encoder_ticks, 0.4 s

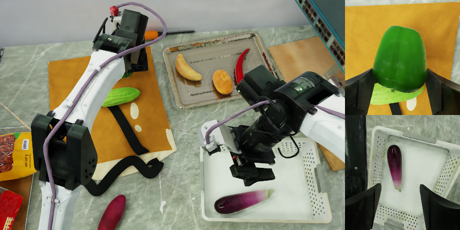R joints 29 92 81 -78 -30 -64, 211 -122 166, -20 46 -86, 98 11 -17, 64. L joints -22 144 135 -49 -28 -19, 565 153 92, 63 25 -73, 16 -97 -19, 77. Camera 21 38 804, 46 -3 -89, -8 -100 -1
2382,3090,2975,1160,1703,1314,64,1792,3681,3578,1496,1734,1830,77

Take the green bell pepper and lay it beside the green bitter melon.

2449,3003,2796,1231,1834,1276,63,1805,3675,3554,1500,1730,1841,36
